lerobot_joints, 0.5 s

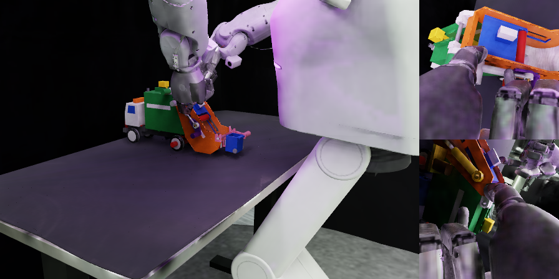R joints 103 -39 -30 72 -41 25 8, 494 -97 190, -45 67 -60, -86 -13 50, 34, tips -41 -73 200, -37 -114 198, -18 -75 99, 1 -78 91, 19 -87 80. L joints 128 -40 -59 115 69 -23 -12, 410 69 173, 34 -89 -31, -27 23 -94, 36, tips -46 73 198, -44 118 198, -17 75 101, 3 76 93, 21 82 84. Camera -227 922 338, 54 -80 -26, -83 -56 0
{"right_j1.pos": 102.7, "right_j2.pos": -39.0, "right_j3.pos": -30.1, "right_j4.pos": 72.1, "right_j5.pos": -41.1, "right_j6.pos": 24.9, "right_j7.pos": 8.3, "right_grip.pos": 36, "right_thumb_x.pos": -41.1, "right_thumb_y.pos": -73.0, "right_thumb_z.pos": 200.3, "right_index_x.pos": -36.9, "right_index_y.pos": -113.9, "right_index_z.pos": 198.4, "right_middle_x.pos": -17.5, "right_middle_y.pos": -74.8, "right_middle_z.pos": 99.2, "right_ring_x.pos": 1.1, "right_ring_y.pos": -78.5, "right_ring_z.pos": 90.6, "right_little_x.pos": 19.3, "right_little_y.pos": -86.8, "right_little_z.pos": 80.1, "left_j1.pos": 128.5, "left_j2.pos": -39.8, "left_j3.pos": -58.7, "left_j4.pos": 114.7, "left_j5.pos": 69.1, "left_j6.pos": -23.2, "left_j7.pos": -12.1, "left_grip.pos": 38, "left_thumb_x.pos": -46.1, "left_thumb_y.pos": 73.1, "left_thumb_z.pos": 198.1, "left_index_x.pos": -43.6, "left_index_y.pos": 118.0, "left_index_z.pos": 198.5, "left_middle_x.pos": -16.6, "left_middle_y.pos": 74.7, "left_middle_z.pos": 100.7, "left_ring_x.pos": 2.8, "left_ring_y.pos": 75.5, "left_ring_z.pos": 92.7, "left_little_x.pos": 20.6, "left_little_y.pos": 82.5, "left_little_z.pos": 84.1}

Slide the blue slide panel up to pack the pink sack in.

{"right_j1.pos": 101.1, "right_j2.pos": -39.5, "right_j3.pos": -30.7, "right_j4.pos": 69.1, "right_j5.pos": -39.8, "right_j6.pos": 29.7, "right_j7.pos": 11.3, "right_grip.pos": 39, "right_thumb_x.pos": -41.0, "right_thumb_y.pos": -73.2, "right_thumb_z.pos": 200.2, "right_index_x.pos": -36.9, "right_index_y.pos": -113.9, "right_index_z.pos": 198.4, "right_middle_x.pos": -17.5, "right_middle_y.pos": -74.8, "right_middle_z.pos": 99.2, "right_ring_x.pos": 1.1, "right_ring_y.pos": -78.4, "right_ring_z.pos": 90.7, "right_little_x.pos": 19.3, "right_little_y.pos": -86.8, "right_little_z.pos": 80.0, "left_j1.pos": 130.4, "left_j2.pos": -40.5, "left_j3.pos": -63.9, "left_j4.pos": 112.5, "left_j5.pos": 54.2, "left_j6.pos": -13.8, "left_j7.pos": -13.7, "left_grip.pos": 41, "left_thumb_x.pos": -45.7, "left_thumb_y.pos": 74.0, "left_thumb_z.pos": 197.9, "left_index_x.pos": -43.6, "left_index_y.pos": 118.0, "left_index_z.pos": 198.5, "left_middle_x.pos": -16.6, "left_middle_y.pos": 74.7, "left_middle_z.pos": 100.7, "left_ring_x.pos": 2.8, "left_ring_y.pos": 75.5, "left_ring_z.pos": 92.7, "left_little_x.pos": 20.6, "left_little_y.pos": 82.5, "left_little_z.pos": 84.1}
